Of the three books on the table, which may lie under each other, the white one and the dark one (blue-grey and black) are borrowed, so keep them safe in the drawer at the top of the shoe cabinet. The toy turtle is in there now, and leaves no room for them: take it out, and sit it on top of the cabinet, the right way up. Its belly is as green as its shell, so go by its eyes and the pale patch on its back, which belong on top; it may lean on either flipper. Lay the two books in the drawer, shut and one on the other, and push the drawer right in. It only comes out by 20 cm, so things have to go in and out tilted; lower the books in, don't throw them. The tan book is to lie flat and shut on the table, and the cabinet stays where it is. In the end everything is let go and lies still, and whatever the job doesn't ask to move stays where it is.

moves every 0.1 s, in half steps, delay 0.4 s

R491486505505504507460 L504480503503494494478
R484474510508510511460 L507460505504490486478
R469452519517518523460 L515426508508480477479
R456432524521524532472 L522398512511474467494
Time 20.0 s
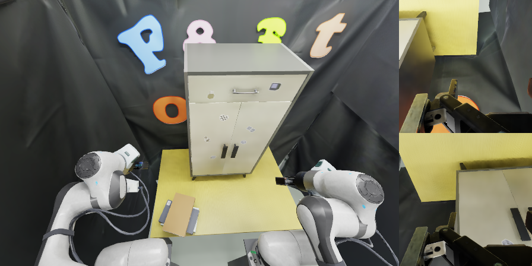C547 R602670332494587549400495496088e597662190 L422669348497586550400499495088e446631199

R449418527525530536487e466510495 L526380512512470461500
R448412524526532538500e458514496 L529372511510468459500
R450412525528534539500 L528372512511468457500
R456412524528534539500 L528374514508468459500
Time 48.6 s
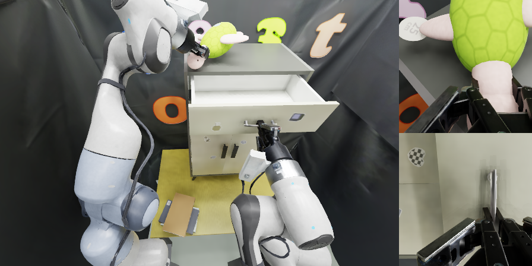C547 R554592349494498600500400498009e564665194 L504559411549556566576510435040e447608287

R503496496
R503496496
R503496496
R503496496
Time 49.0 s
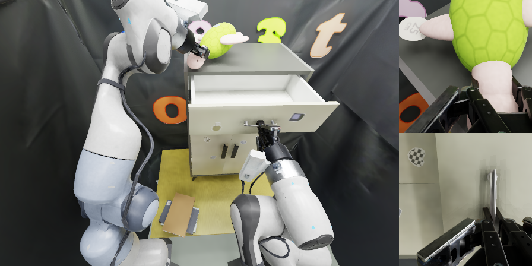C547 R554592349494498600500400498009e564665194 L504559411548557567576511436040e446608287

R503496496
R503496496
R503496496500500500540 L502500498500500500534
R503496496500500500540 L502500498500500500534
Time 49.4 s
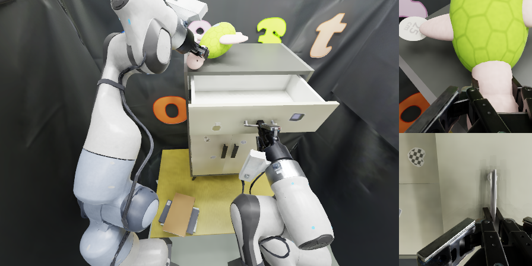C547 R554592349494498600500400498009e564665194 L504559411548556567576511436040e446608287

R503496494500500500540 L502500498500500500534
R498500500498500498540 L502502498500500500526
R495508491488500496533 L500506500498500500514
R497510481478500497521e502506498 L500506500
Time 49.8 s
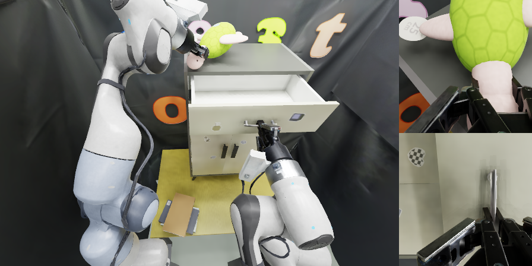C547 R555592348494497600501400497014e564665194 L504559411548556567576511436044e446608287

R510498459468496497509e515500494 L492492487501500496500
R521484443462492496500 L482480473501498492500
R541476442463482492500 L473470463503496492500
R556474450467474491500 L466466456505496493500
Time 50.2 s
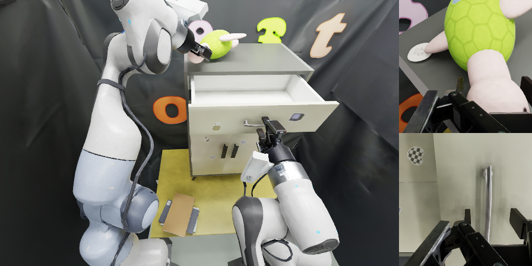C547 R555592347494499600500400499060e564667194 L504558411548556567576511436074e446607286

R553478470473472490500 L472472459505496495500
R555492482476464486500e604430496 L472472459505498495500
R556500492474460482500e613424501 L474474460505498495500
R542500502478464483500 L479478468507500497500
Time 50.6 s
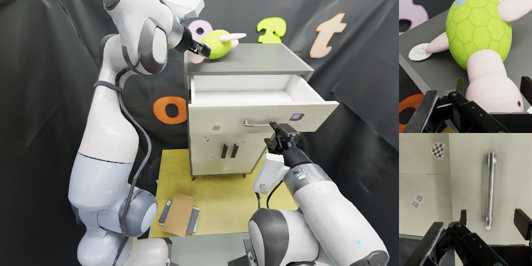C547 R563592336491519598498402519064e570668192 L502554407551553568577507437074e446606282

R542508502478462483500 L466490469504502501500
R544516503479462479500 L459502467502506502500
R538514506483468479500 L460508472501506504500
R538520504485466479500 L450530468497510508500
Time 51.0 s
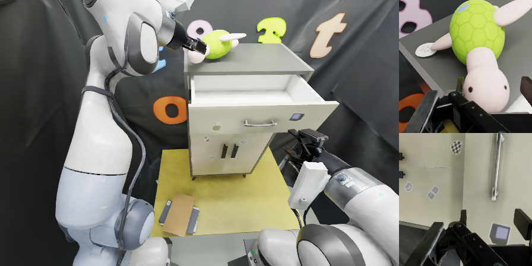C547 R573593329480529594491404528064e580665190 L498550402552550570579504439074e445604275

R536528505487466480500 L445548465494514511500
R534532505487466480500 L441556463492516513500
R534542505487464480500 L439566462492516513500
R534548505489462478500 L443572461492518513500
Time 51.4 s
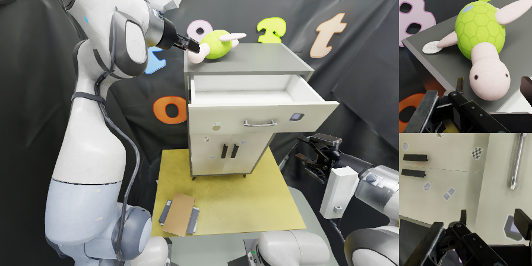C547 R581598326467540586480408535064e593662190 L492549398553548570579504438074e445604269

R531548507489464478500e542464519 L451574462492518513500
R529554509491462478500e536466518 L459582463492520513500
R527560510491464478500 L465586464494520513500
R528564514493464479500 L471586467494520511500
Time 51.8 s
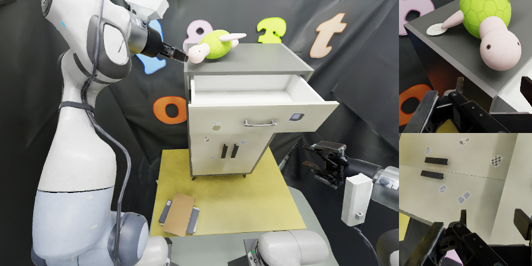C547 R589607323459549577468413538064e601662191 L482556395554552566575505434074e444603263

R524572518493464479500 L477588468494520511500
R517576519495464479500e524468516 L481590469494520511500
R515580521495464479500e518468515 L485590469494520511500
R509554520497472483500 L494566473497516508500
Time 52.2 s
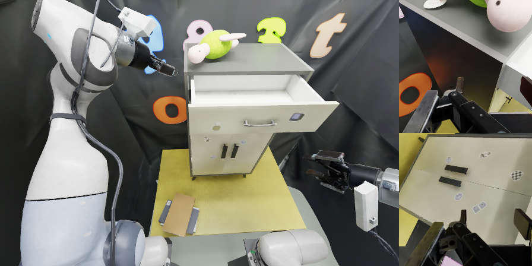C547 R595618321451557566455418536064e607662191 L473567391556557560570506429074e443603257

R509556522497474483500 L498564473497516508500
R509560524497472481500 L500566474499518508500
R510574524497468481500e504456515 L498576475499518508500
R506556525498474486500e498454514 L501560478499516506500
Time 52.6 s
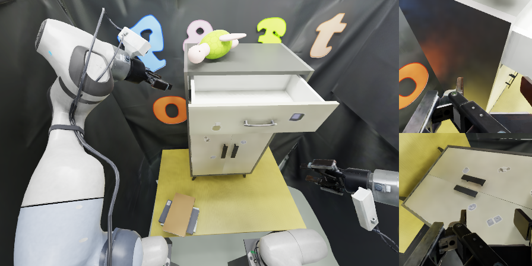C547 R599632321446563555443424531064e612663192 L468580389557561555566506425074e444603252

R504560527496474485500 L503562480499516506500
R506566527497472481500 L503564480499516506500
R508578528495470479500 L503572482499518508500
R504560527497474483500e499448518 L504556484501516506500
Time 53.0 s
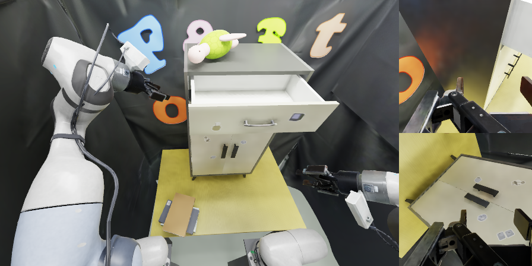C547 R601643321444568547435429526064e613662193 L465590387558564551562506422074e444604248

R499562530496472485500e503444521 L504558484501514506500
R499566532497472483500 L504560484501514506500
R501580535497470479500 L502568484503516507500
R501562533497474483500 L506554489503514505500
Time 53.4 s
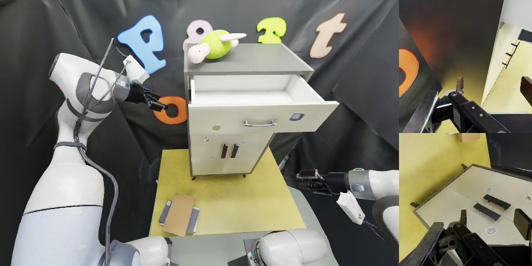C547 R602655322444573538427434520064e614661194 L462601385559566547558506419074e444604245

R494562540498474484500 L504556488503514505500
R493564545498474484500 L504558488503514507500
R490574549499470482500 L502566486503514507500
R491558545498476484500 L506548489503512507500
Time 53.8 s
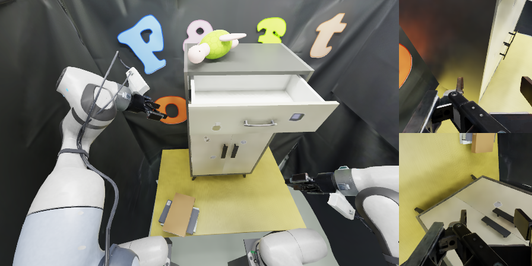C547 R602666323445579529421440513064e616657195 L461612383559568543555505417074e444605243

R486560548498474484500 L506552489503514507500
R486564550499474482500 L504554488503514507500
R484574554499472478500 L502564488503516507500
R487560547499476482500 L504550490503514507500
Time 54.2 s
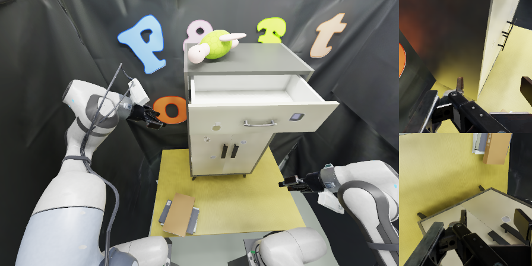C547 R600678326448583520416446504064e620654198 L459623382560569540552505415074e445605241

R481562548499476482500 L504552490503514507500
R478564551499474480500 L504552490503514507500
R475574555499472478500 L502562488503514509500
R478560549499476482500 L504546490505514507500
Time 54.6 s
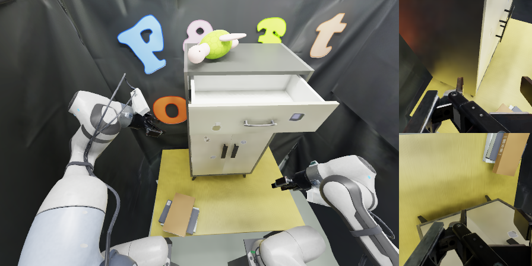C547 R597688329453587513412453496064e624649203 L457633380560570537548505413074e445606240

R474562549497476479500 L502550490505514507500
R472564550497476477500 L500552488503514509500
R465570555500474476500 L500560488503514509500
R472558548499478478500 L502546490503514509500
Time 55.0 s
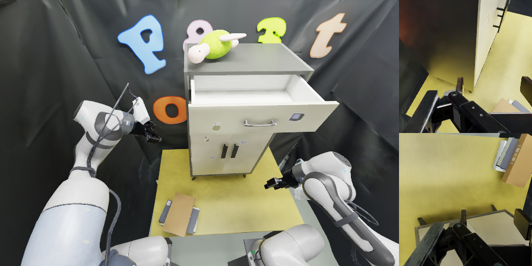C547 R593698333460591507409461486064e628642209 L455644378561572535545505411074e445606239

R466560547500476476500 L500550490503514509500
R462560549500476474500 L498552490503516509500
R456566552503474470500 L496562489503516509500
R463556545502478476500 L497548493503514509500
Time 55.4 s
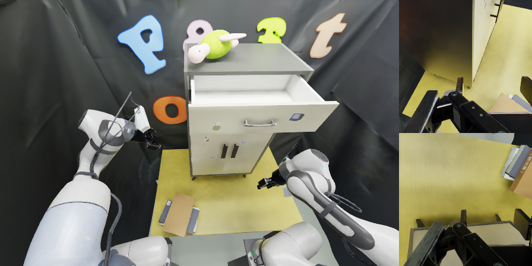C547 R588707338467595502408469478064e631633218 L453654376561573532542505409074e444606239

R459560542500478474500 L497552493502514510500
R453562541502478472500 L495556495502516510500
R445566544503478468500 L493564493502518510500
R454554537502482474500 L494550497500516510500
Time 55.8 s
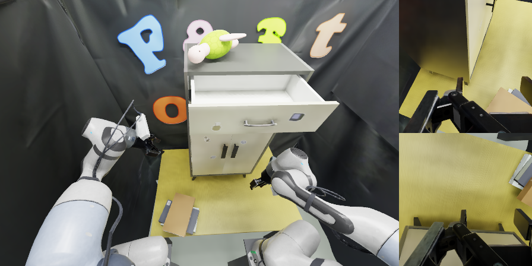C547 R581716342477597500408478468064e631624230 L452664373561573530539505408074e444606239

R446556532504482472500 L492554499500516510500
R443558532507482471500 L490560500500516510500
R432560532509480469500 L488572500498518512500
R443550528506484475500 L489558504498518510500
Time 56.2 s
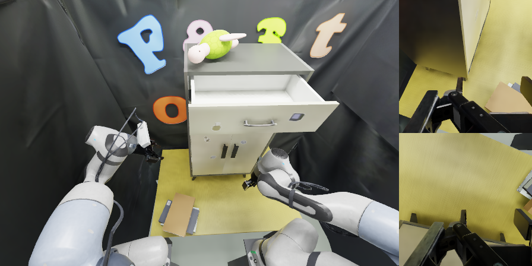C547 R573725344489599499410489457064e626615244 L450675370561574528535506407074e444606239

R438554521506482475500 L489560504498518510500
R434554520508482475500 L487562504498518512500
R422558518510480473500 L484572502498520512500
R434548518508484477500 L488558502498518512500
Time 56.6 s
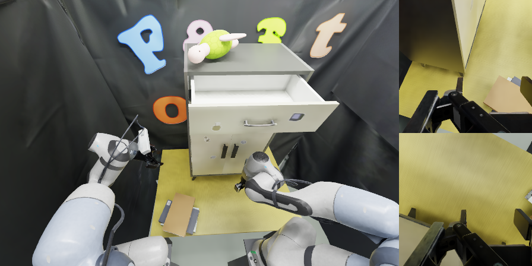C547 R566731345499600501413500451064e619609254 L449684368560575526533506406074e443606239

R429552511510482477500 L486560502498518512500
R424554506512480478500 L486564502498520512500
R413558499514478476500 L482572499498520512500
R426552497509482481500 L486558502498518512500
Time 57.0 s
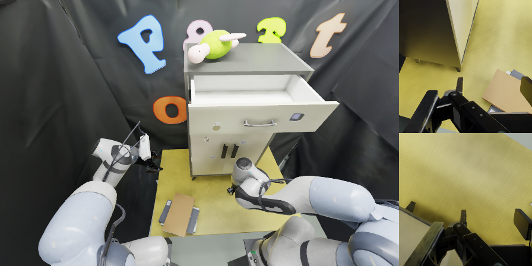C547 R557738344512599506419513443064e608605263 L447695366560577523529505404074e442605243

R421554490509482481500 L484562502498520512500
R419556486511482481500 L484566500498520512500
R410560478513480480500 L482574499498522512500
R422556478509482483500 L486560502496520510500
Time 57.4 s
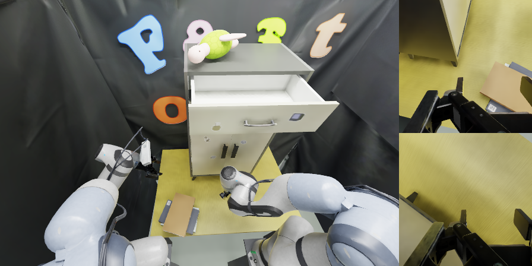C547 R550743343520597514425524439064e599603269 L445704364559578520526505404074e442604246

R422560470509482483500 L486564502496520510500
R424562466511482479500 L483568503498520510500
R419564459516480478500 L482576501498522512500
R431556463511484481500 L487560504498520510500
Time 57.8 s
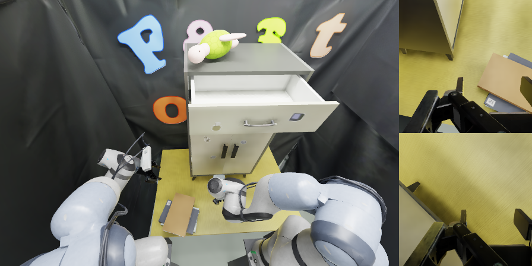C547 R541748340527593523432536435064e589603274 L443714361558580518523505403074e440603251

R432562455511482483500 L487564504499520508500
R435566451513482482500 L487568504499522508500
R432570443515480480500 L486580502498522510500
R432578429517478478500 L486590500498522510500
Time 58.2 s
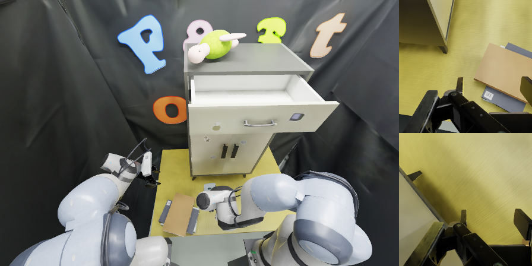C547 R532753335532589533441546434064e578605278 L441724358556582514519504402074e439603257

R433584423519476479500 L486594500498522510500
R439586422519476481500 L490592502499522508500
R449590421519476483500 L491592505499522506500
R456590420521476483500 L491594507499522506500
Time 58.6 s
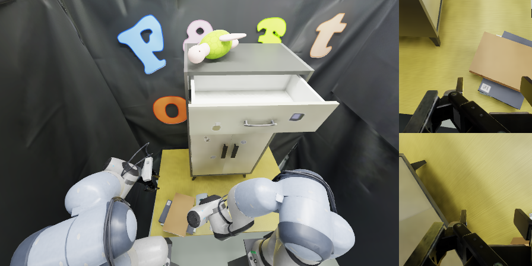C547 R525758329535582545450557434064e567608281 L438735355554584510514503401074e437603264

R464588422519478483500 L493592509499520506500
R468590418521478483500 L493594509501520508500
R473590415521476483500 L493596509501522508500
R478590418521478483500 L496596512501522508500
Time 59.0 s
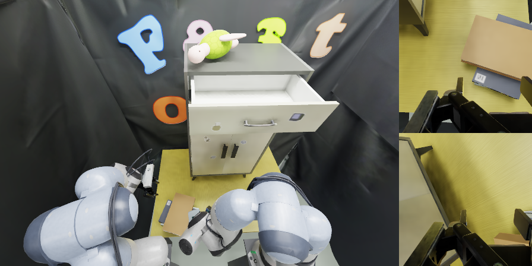C547 R517765320535572560462569438064e553614280 L435748350551586506508502400074e435604274

R485590417521478483500 L498598512501522508500
R488592417523478485500 L498600514501524506500
R492590420523478485500 L497600518501524506500
R498590419523478485500 L497602520501524506500
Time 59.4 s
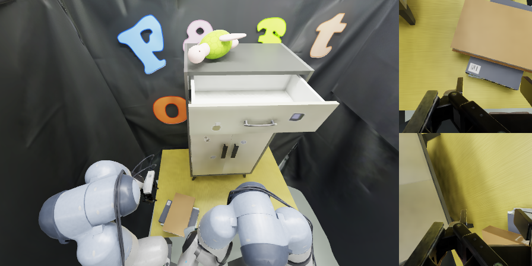C547 R512772311531561573473579445064e540623275 L431761346547588502504501400074e432607285

R502588419523478483500 L495606519501522506500
R506586424523478483500 L497606520503522507500
R507582428523478485500 L497604520503522507500e490578604
R510578435521482485500 L499596520503520505500e489578595
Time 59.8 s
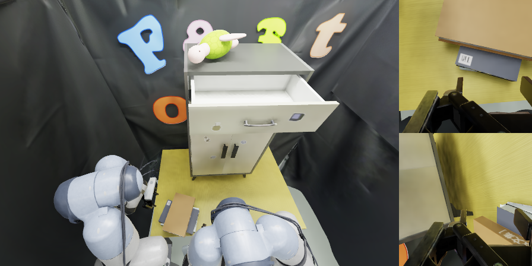C547 R509779302524549584481587454064e529634267 L429774341543590499498500400074e430612297

R515574444518484487500 L502586525503520505500
R518568452514488486500 L506576529504518503500
R522562463510492487500 L511562534504516503500
R525556469508494487500 L513552534504516501500
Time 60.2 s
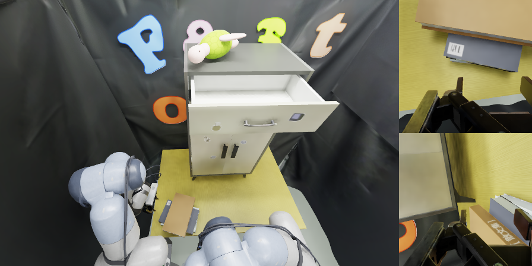C547 R506785292513534593489594467064e521647256 L426788337538592495492498400074e427621309

R526552474506496487500 L513546536506514501500
R526548476504496486500 L513542536506514499500
R528548478504496486500 L513540534506514499500
R530548478504496486500 L513538534506512499500
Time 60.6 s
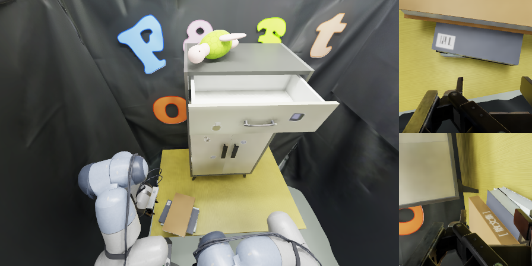C547 R505789287507526596492596474064e519655249 L424796335535594493488497401074e426627316

R532548479504496486500 L513538534506512499500
R532548479504496486500 L515538535506512499500
R531548481502498488500 L517534537505512497500
R533546485502500488500 L518528539505512497500
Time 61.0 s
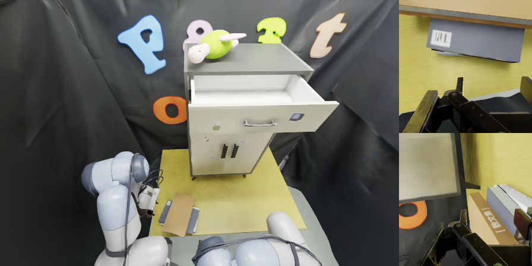C547 R504790286505523597493597477064e518659246 L424799334533594493486497401074e425629319

R534544489500502488500 L518524541505510495500
R534542491500502488500 L518522539507510495500
R536540491498502488500 L518520539507510495500
R536540491498502488500 L518520539505510495500
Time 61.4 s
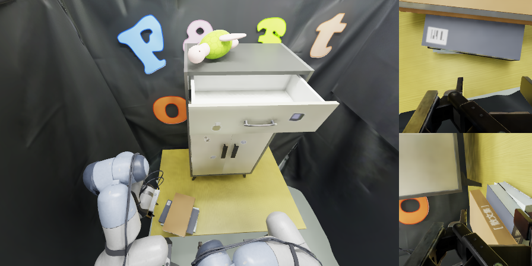C547 R503791284503521598494598479064e518661244 L423801334532594492486497401074e425631320

R534536491498502488500 L515518535505508497500
R526530490498502490500 L512516526502506498500
R516518490497502493500 L508510513
R507506493 L504502503
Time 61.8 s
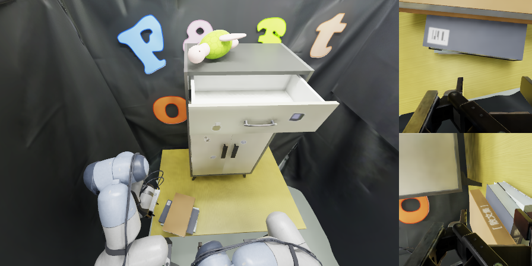C547 R504792284503520598495598480064e518663244 L424802335532594493484498401074e424632321

R501496496 L500496498
R500492498 L500492498
R502492500 L500492498
R504492501 L500492498
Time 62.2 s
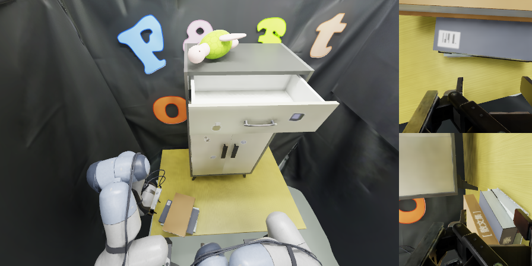C547 R508797283503520598499598480064e517667243 L425805339533594493481499402074e424635323

R504492501 L498492498
R504492503 L498492498
R502492502 L498492498
R502492502 L500492498
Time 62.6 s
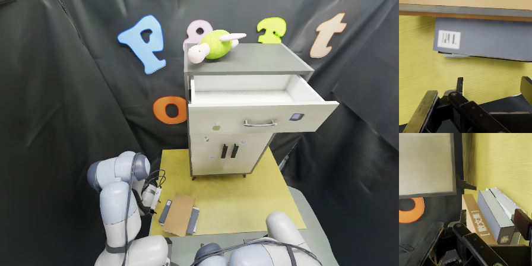C547 R507797283504521598499598479064e517667243 L426805339533594493481499402074e424635323

R504494503 L500492498
R505496505 L503492496
R505498505 L503494494
R503500505 L503494494
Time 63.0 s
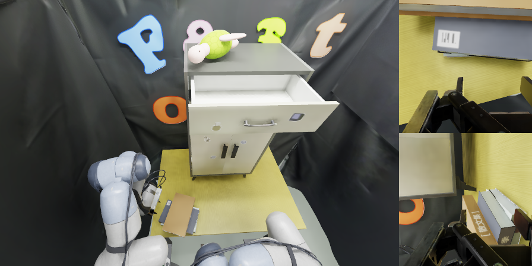C547 R507797282505521598499598479064e517667243 L425805339533594493481499402074e425635323

L503496494
hold
hold
hold
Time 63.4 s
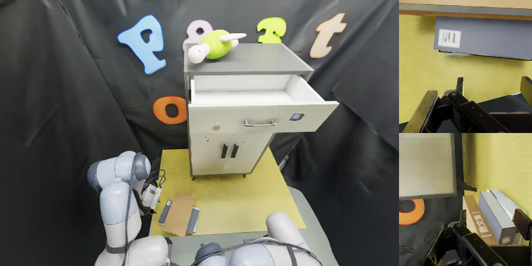C547 R508796283505521598500598479064e517666243 L425804339533594493481500402074e425635323

hold
hold
L504528501498500490500
L510556500497500481500
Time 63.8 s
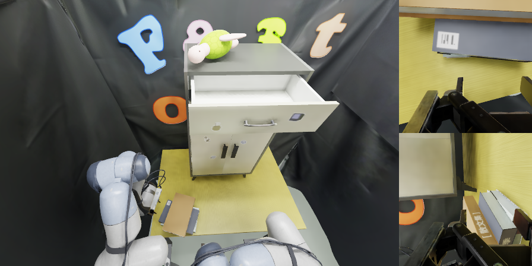C547 R508796283505521598500598479064e517666243 L425803338533594493481499402074e425634323

L510584500496500475500
L506612503494502471500
L497608504495504477500
L495610503498504484500
L500604502502506490500
L512588502503506494500
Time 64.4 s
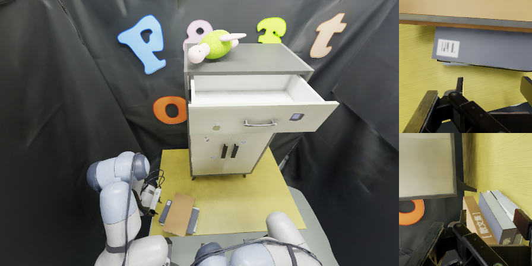C547 R508796283505521598500598479064e517666243 L429806338541591492483499401074e423637324

L521576505503504496500
L529556507
L529542507
L536534502
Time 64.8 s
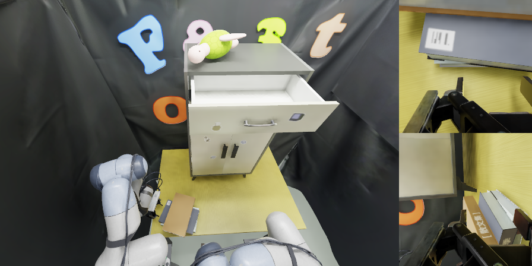C547 R508796283505521598500598479064e517666243 L429818337548587490483498402074e417648330

L547528495505498497500
L571528487504494490500
L591526476500490486500
L604524469500488484500
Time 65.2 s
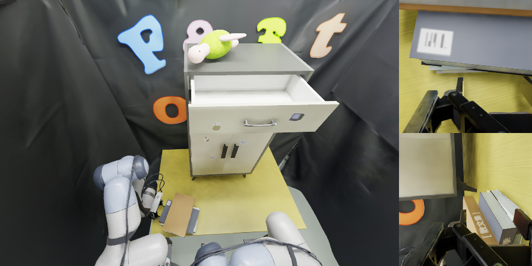C547 R508796283505521598500598479064e517666243 L431822337548587489481497402074e416654332

L615520463499488482500
L625518461499488480500
L632518460497488479500
L631516464497488479500
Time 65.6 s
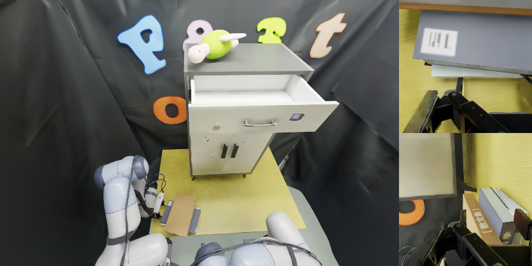C547 R508796283505521598499598479064e517666243 L436823337549587491484499401074e416655332

L631516466497490479500
L630514468499490480500
L630512470499488480500
L632510470499488480500
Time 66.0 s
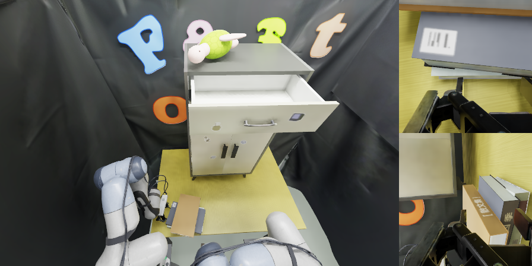C547 R508796283505521598499598479064e517666243 L448824333555584495491499400074e414658333

L632510472499488480500
L621508478501490480500
L610508483501492482500
L587506487503494482500
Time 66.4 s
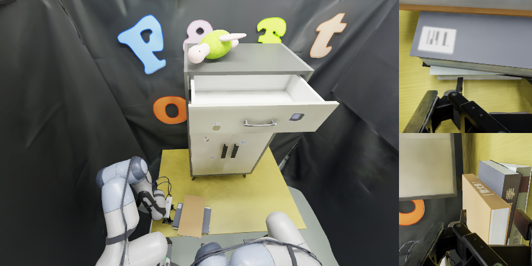C547 R508796283505521598499598479064e517666243 L458825330558581497495499400074e414661334

L570504491502494484500
L546502493502496486500
L529500494502496486500
L523488497502504488500
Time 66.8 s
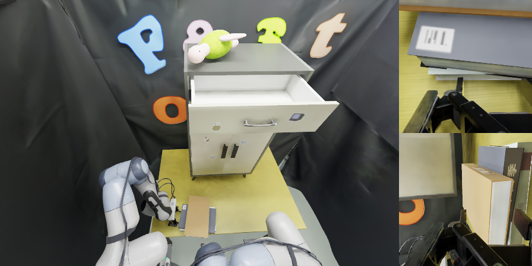C547 R508796283505521598499598479064e517666243 L468825327562579499500499400074e414664335

L516476498502514488500
L510456504502530490500
L503436509499542492500
L500418514499550494500
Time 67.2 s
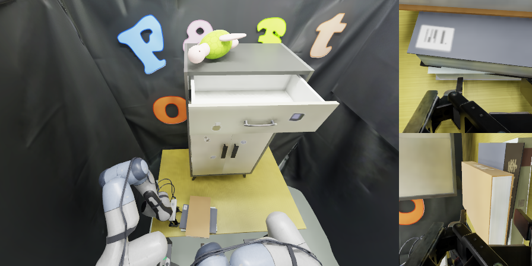C547 R507796283505521598499598479064e517666243 L469825327563577499500499400074e414664334

L498408516501554496500
L493410521500556500500
L490418527501556504500
L489428543501556504500
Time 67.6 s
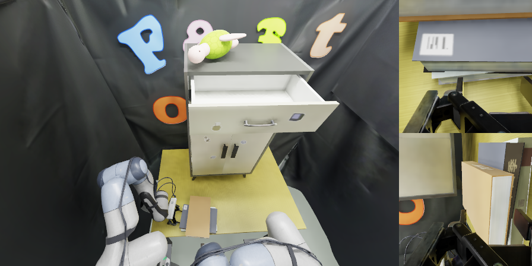C547 R507796283505521598499598479064e517666243 L468822328565575490486499401074e415660334

L491438555503556507500
L489446569505556507500
L489454583507556505500
L488458589505556505500
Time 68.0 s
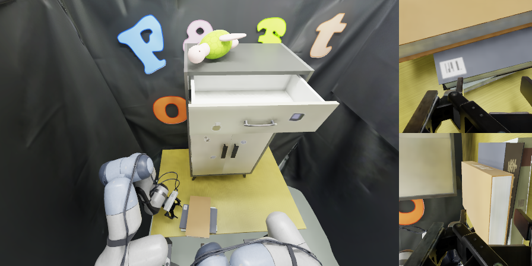C547 R507796283505521598499598479064e517666243 L467809333561574473459500409074e425647331

L488462591505554505500
L487472581505548505500
L489480573505540505500
L490494549504526503500
